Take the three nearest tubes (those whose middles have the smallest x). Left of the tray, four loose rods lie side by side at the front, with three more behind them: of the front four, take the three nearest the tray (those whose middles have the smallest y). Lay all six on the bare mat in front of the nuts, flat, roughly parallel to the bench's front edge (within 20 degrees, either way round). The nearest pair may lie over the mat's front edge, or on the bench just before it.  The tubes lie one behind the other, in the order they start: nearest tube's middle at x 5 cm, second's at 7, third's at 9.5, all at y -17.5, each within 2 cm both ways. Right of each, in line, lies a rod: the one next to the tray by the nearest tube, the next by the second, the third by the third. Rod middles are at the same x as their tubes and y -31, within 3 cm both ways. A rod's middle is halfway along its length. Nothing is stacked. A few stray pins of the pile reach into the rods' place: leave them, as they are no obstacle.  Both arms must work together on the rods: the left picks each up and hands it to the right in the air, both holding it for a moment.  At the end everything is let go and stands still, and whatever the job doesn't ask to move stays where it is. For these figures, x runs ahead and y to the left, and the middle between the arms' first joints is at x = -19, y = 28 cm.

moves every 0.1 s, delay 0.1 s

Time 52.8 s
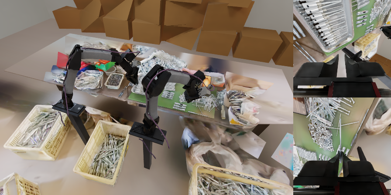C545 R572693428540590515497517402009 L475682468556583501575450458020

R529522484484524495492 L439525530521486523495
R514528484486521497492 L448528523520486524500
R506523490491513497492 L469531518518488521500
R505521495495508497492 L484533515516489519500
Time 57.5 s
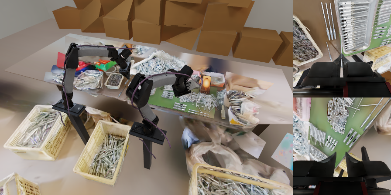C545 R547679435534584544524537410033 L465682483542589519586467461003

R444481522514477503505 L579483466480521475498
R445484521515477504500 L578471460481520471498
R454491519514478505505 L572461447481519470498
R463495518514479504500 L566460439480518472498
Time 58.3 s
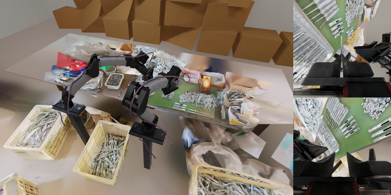C545 R525680445508575566548555432042 L511682463577559474546422458003

R490499505504494501500 L526498476486510488498
R493496504504495501500 L511510479488509493498
R494495503504496501500 L501507484491507496498
R495495503504496501500 L499504487494505497498
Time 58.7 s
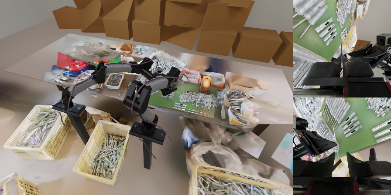C545 R523682446505575566549556433042 L521688458580547463535413465003

R495495503504496501500 L498498490496504498498
R495494503504496501500 L498492491497504498498
R496495502503497500500 L498488492498504497498
R498496501502498500500 L499488493498504497498
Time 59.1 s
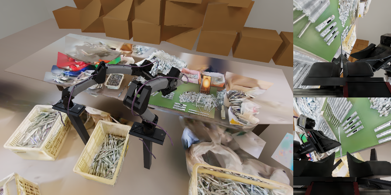C545 R522682447503574567550557435042 L521691457580546462535412468003

R499497500 L498488493499504497498
R500497500 L499488493499504497498
R501498500 L499488494499503497498
L500489496500502497498
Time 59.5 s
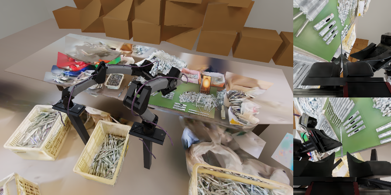C545 R521681447501573568551558437042 L520691456579546460534412468003

L500491498
L499493500
L500493501
L500491501
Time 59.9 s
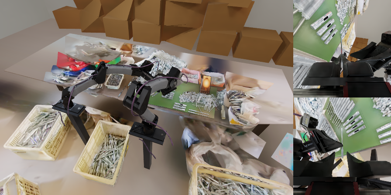C545 R521681447502573569551558437042 L520691455579545458533411468003

L500490501
L500491501
L500491501
L501489501
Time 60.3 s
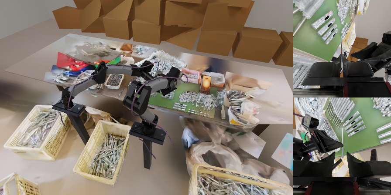C545 R521681447502573569551558437042 L520691455579545458534411468003

L501489501
L501492501
L501495501
L501498501
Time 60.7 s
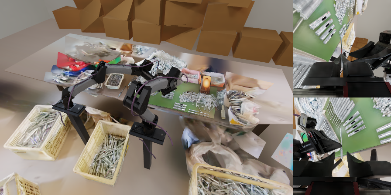C545 R521681447502573569551558437042 L520689455580544458532411468003

hold
hold
R496498500502499498500
R491497500505499496500
R485505499504498496500
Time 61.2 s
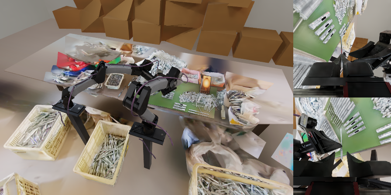C545 R521680447503571570552559438042 L520688455580544458532411468003

R480515500502498498500
R483526501497499502500
R487531502493501505500 L500503501
R492525503494502504490 L500504501
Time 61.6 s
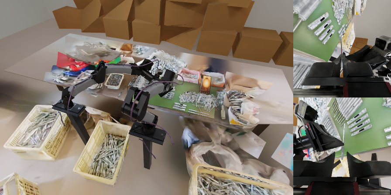C545 R516684448502568573557560444042 L521687455580543458531411468003

R494519502495502503490 L500504501
R497511501497502502494 L500504501
R498508500497502502500 L500503501
R498507499497502502500 L500503501
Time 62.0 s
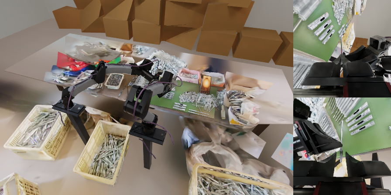C545 R514688449501570572556559442032 L521687455580543458532411468003

R498507499497501502500 L500503501
R498507499497501502500 L500503501
R497506499497501502500 L500504500
R498505499 L500504500
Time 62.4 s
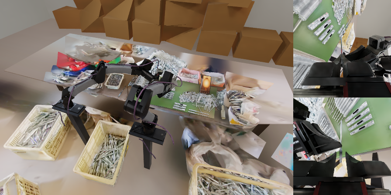C545 R514688449501570571555559441032 L521687455580543458531411467003

R499503499 L500503500
R499502499 L500503500
L500503500
L500503500
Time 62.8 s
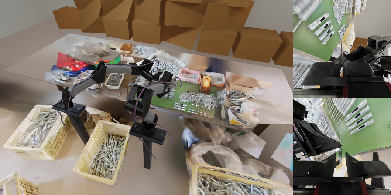C545 R514689449501571570554558440032 L521687455580543459532411467003

L499503500
L499503500
R500501499500500500468 L499503500
R500501499500500500468 L499503500
R500501499500499500487 L500503500
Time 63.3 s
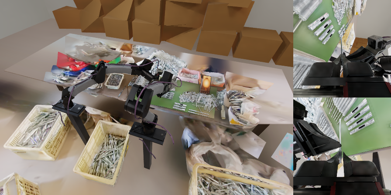C545 R514689449501571570554559439011 L521687455580543459532411467003

R500501499500500500493 L499503500
R500501499500500500493 L499503500
R500500499500500500493 L499503500
L500502501
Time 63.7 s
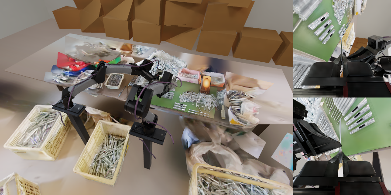C545 R514689449501572570554558439008 L521688455580544458532411467003

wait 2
L500501500499500500531
L500501500499500500530
L500502500499500501521
R501498501 L499502499
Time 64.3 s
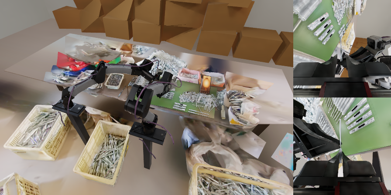C545 R514690448501572569554558439008 L521688455580543458531411467031

R513491502503501498492 L495486507500499498500
R525484502505502497492 L491469515501498496500
R542486496500507496492 L481464516501499497500
R552488491495511496492 L474453519503498495500
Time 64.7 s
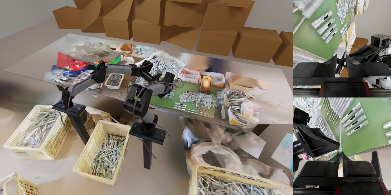C545 R518690447505572569551557436008 L519690455579545458534411468032

R566491489491518495492 L465449518508496499500
R575493486487524494492 L458453514513493504500
R583495483484528493492 L453460506518491508500
R586496481482530492492 L452465503521490511500
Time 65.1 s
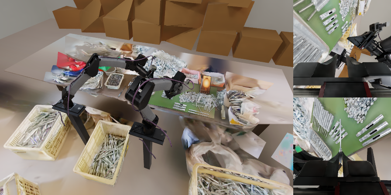C545 R537690442518581557537548420008 L506681459577553464542416467032

R588497479481532492492 L453469507522489512500
R588497477480533493492 L456473511523488511500
R588500475481534493492 L463486511520490511500
R588502474482533492492 L469496510517491511500
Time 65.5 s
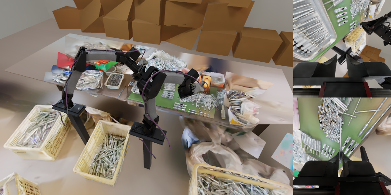C545 R562691436534589530512527404008 L490673460570570483559431459032

R571509479482531492492 L479504509512493509500
R555514486483530493492 L484506507509495508500
R535516492486525494492 L490500504507498504500
R525516495490521493492 L494494501505499501500
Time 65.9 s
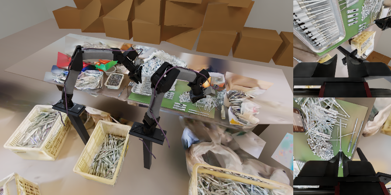C545 R581697431541591501484508402008 L484676462562578494569442457032

R510519495492513495492 L496492499504500499500
R501525495494508498492 L496492498503500499500
R500522496496505499492 L497491497503501499500
R498521496496503500492 L498488497503501498500
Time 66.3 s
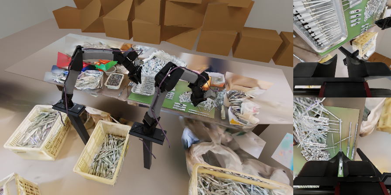C545 R583703428543590489472501404008 L483677463560580496571444457032

R501513499498502499492 L498488498503501498500
R502508501498502498492 L498491499
R501507501 L498497500
R502506501 L499502500
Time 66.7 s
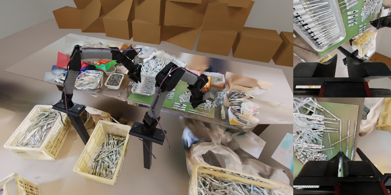C545 R583706428542590487471500404008 L483673462562578497569444454032

R501506501 L499504499
R501506501 L500503499
R501505500 L500503499
R501504500 L500503500
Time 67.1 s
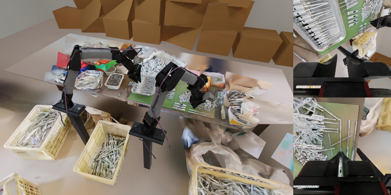C545 R583707428543589486470499404008 L483674462562578498569444454032

L500502500
L500502500
hold
hold
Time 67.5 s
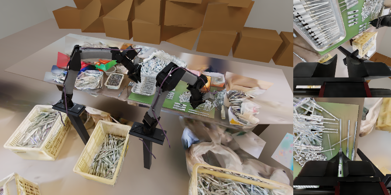C545 R583707428543589485470498405008 L482674462562579498569444454032

hold
R500500500500500500514
R500500500500500500508
R500500500500500500506
hold
R502485502503500497500
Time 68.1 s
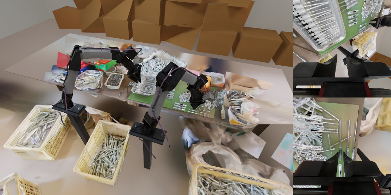C545 R583707428543589485470498405017 L482674462562579498569444454032

R505470504505500493500
R512450504507501492500
R518432504509501491500
R512419497508501495500
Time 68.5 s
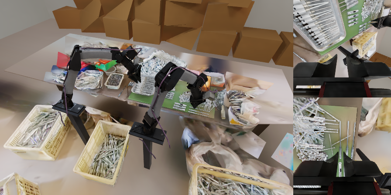C545 R583702428545588486470500405017 L482674462562579498569444454032

R503413491508500499500
R498419487507500501518
R498427489508498501518
R495460494505497505526
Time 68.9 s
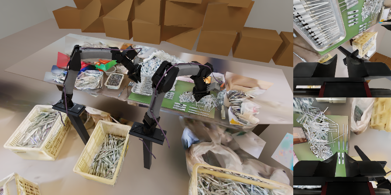C545 R582681424541590486468500405029 L482674462562579498569444454032

R493487496502497508516
R495496498501497507509
R499497500502498504500
R503493501503499501500
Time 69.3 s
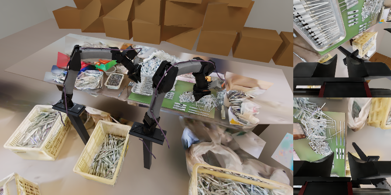C545 R580677423534593486469496405049 L482674462562579498569444454032

R503490500503499500500
R503490500503499500500
R503490500503499500500
R503492500
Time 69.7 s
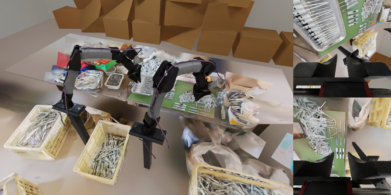C545 R580677423534593486470497405050 L482674462562579498569444454032

R501495499
R500497500
hold
hold
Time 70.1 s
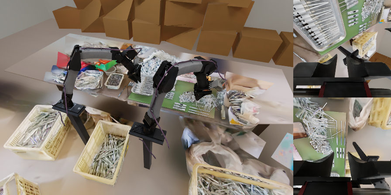C545 R580676423533594488471498404050 L482674462562579498569444454032

hold
hold
hold
hold
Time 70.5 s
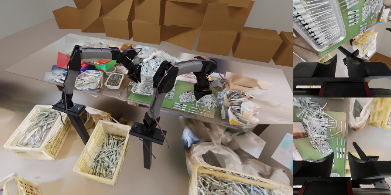C545 R580675423533594488471499404050 L482674462562579497569444454032

hold
hold
hold
hold
